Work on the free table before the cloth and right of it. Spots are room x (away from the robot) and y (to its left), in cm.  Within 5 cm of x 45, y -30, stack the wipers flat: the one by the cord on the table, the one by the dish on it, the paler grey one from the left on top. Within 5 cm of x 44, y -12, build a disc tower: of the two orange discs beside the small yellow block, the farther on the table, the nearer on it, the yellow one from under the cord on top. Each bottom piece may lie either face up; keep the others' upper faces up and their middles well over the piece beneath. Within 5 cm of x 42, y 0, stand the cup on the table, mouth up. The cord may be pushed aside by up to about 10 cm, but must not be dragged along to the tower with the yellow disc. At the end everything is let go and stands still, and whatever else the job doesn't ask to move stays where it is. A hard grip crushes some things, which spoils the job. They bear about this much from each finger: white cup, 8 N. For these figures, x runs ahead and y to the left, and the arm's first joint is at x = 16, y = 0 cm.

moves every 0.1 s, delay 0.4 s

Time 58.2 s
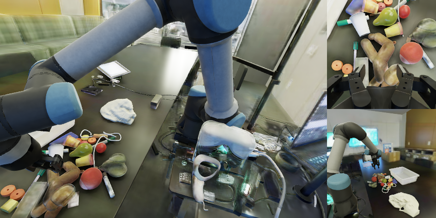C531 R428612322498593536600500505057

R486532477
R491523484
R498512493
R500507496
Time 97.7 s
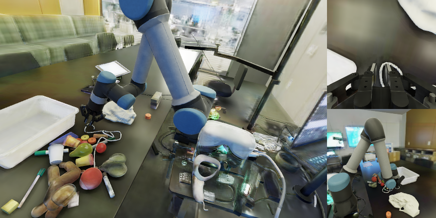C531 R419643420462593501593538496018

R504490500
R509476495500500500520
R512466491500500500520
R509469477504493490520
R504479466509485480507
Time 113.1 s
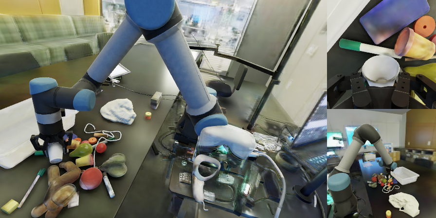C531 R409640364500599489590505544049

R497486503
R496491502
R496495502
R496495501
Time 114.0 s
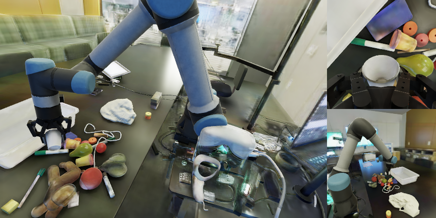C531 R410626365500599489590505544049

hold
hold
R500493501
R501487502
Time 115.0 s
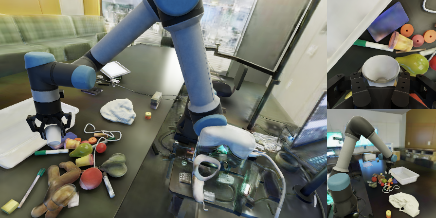C531 R411620367499600493591504541049

R560490533532521498500
R560492535532521498500
R561496536529519498500
R560498536525517498500
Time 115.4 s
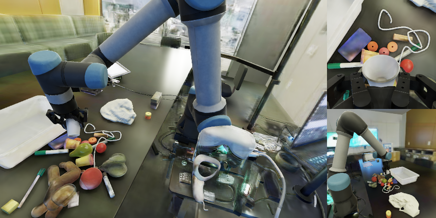C531 R428614378503596528598491518049

R559502538522514498500
R558505539520513498500
R558508540519512498500
R557509540518512499500
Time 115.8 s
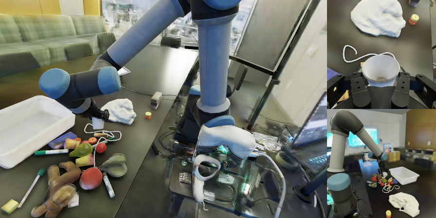C531 R449611392516578560599488488049

R556510540519512499500
R556511541520513499500
R548517535517511498500
R541522529513508498500
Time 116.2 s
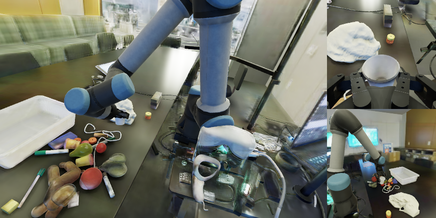C531 R469613406528561574595492470049

R529531521506504499500
R524536518503502499500
R515532511
R511524507
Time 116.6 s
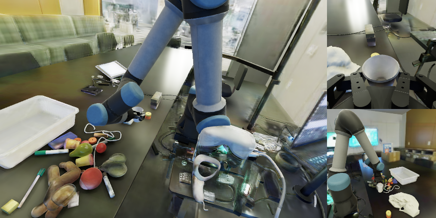C531 R487617420540543581590500455049

R505512502
R504506501
R503501500
R503501500
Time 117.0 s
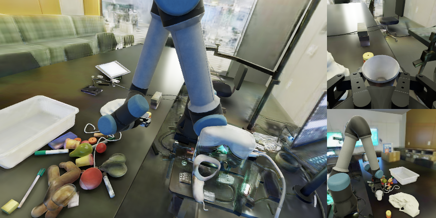C531 R494628426542540581588502453049

R502501500
hold
hold
hold
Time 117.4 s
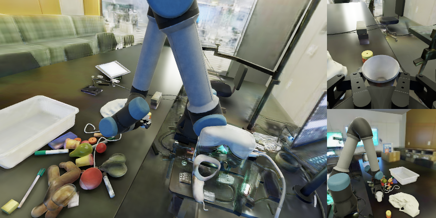C531 R494630426542540581588502453049

hold
R501507500
R501513500500500501500
R501517500
R500517500
R500515500
R499513500
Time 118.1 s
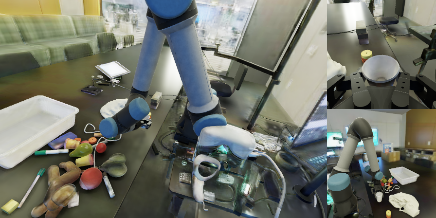C531 R495631426543540581588502453049

R499507500500500501526
R499503500500500501526
R499500500500500501526
R499499500500500500514
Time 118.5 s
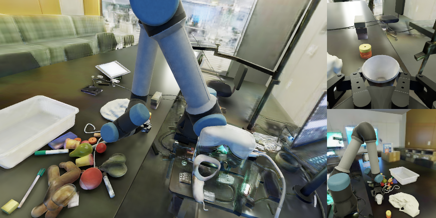C531 R495637426542540581588502453049

hold
hold
hold
hold
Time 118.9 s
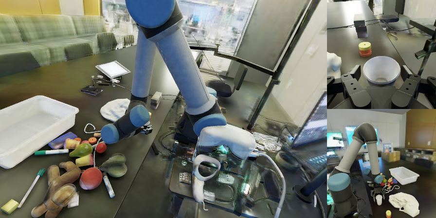C531 R495638426542540581588503453074

R496498495
R494495491
R488490480
R485486472
R482479467
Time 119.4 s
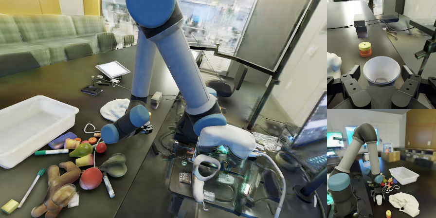C531 R495638426542540581588502453075

R483474469
R486462474
R489455479
R492452483
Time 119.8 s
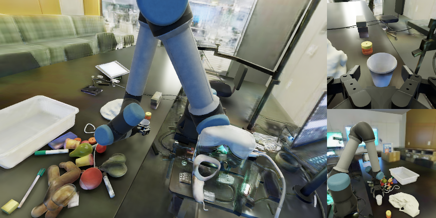C531 R491634419542540581588502453075

R492455485
R494467489
R496477492
R498490496
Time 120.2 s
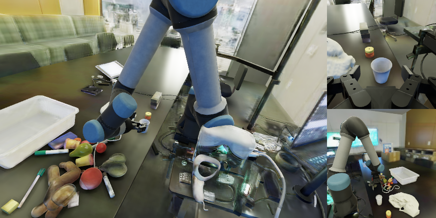C531 R487621410542540581588502453075

R499495498
hold
hold
hold
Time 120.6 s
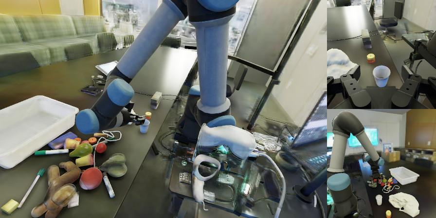C531 R485610407542540581588502453075

hold
hold
hold
hold
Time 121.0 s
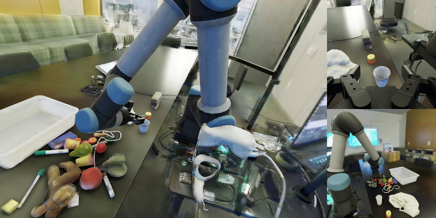C531 R485609406542540581588502453075

hold
hold
hold
hold
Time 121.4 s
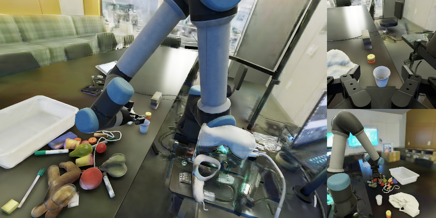C531 R485609406542540581588503453075

hold
hold
hold
hold
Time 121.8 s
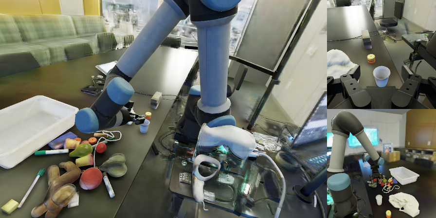C531 R485609406542540581588503453075

done
